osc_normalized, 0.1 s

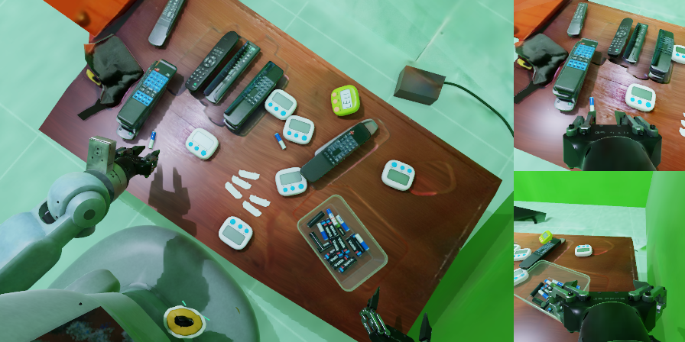R 420 -320 146, 78 24 -58, 28 -96 -3, 103. L 270 298 77, 48 23 -85, 49 -87 4, 35. Camera 282 -40 1012, 13 13 -98, 70 -71 0

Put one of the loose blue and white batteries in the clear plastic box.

[0.000, 0.000, 0.000, 0.000, 0.000, 0.000, -1.00, -0.001, 0.002, -0.007, -0.009, 0.011, 0.015, 0.33]
